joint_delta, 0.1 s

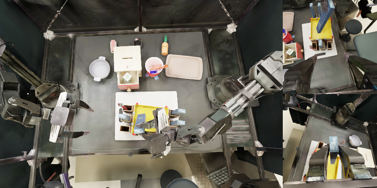R joints 35 5 -4 -47 52 34, -199 26 325, 12 83 -54, 92 12 38, 16. L joints -53 -30 17 31 71 -45, -165 200 355, -12 -70 -71, -99 16 1, 65. Camera -221 20 925, 25 -1 -97, -4 -100 0

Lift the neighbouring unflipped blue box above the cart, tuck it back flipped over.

R575418619425527285493 L500500500500500500501
